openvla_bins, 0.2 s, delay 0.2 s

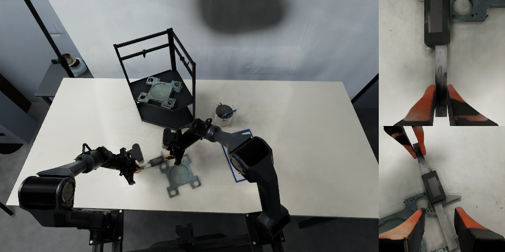R -89 117 941, -59 48 65, 0 -80 60, 40. L -228 187 949, 35 37 86, 37 79 -49, 14. Camera 920, -2 -52 -86

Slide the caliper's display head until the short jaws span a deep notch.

150 117 130 128 153 177 217 128 122 119 128 128 128 0
